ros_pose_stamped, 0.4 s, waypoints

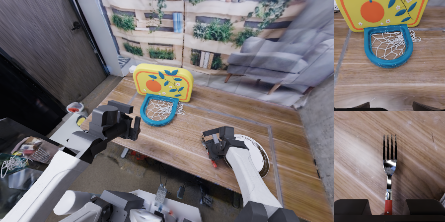R 410 -172 45, 22 22 -95, 60 -80 -5, 12. L 340 246 240, 76 -2 -65, 0 -100 2, 74. Camera 150 1 750, 55 20 -81, 34 -94 0
right_pose: {position: {x: 0.4100, y: -0.1719, z: 0.0455}, orientation: {x: -0.938, y: -0.309, z: -0.138, w: 0.070}}
right_gripper: {position: 0.0116}
left_pose: {position: {x: 0.3396, y: 0.2461, z: 0.2396}, orientation: {x: 0.909, y: 0.002, z: 0.416, w: 0.010}}
left_gripper: {position: 0.0738}

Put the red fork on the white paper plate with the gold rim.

right_pose: {position: {x: 0.4481, y: -0.2855, z: 0.0718}, orientation: {x: -0.985, y: -0.034, z: -0.170, w: 0.010}}
right_gripper: {position: 0.0000}
left_pose: {position: {x: 0.3396, y: 0.2461, z: 0.2396}, orientation: {x: 0.910, y: 0.003, z: 0.416, w: 0.010}}
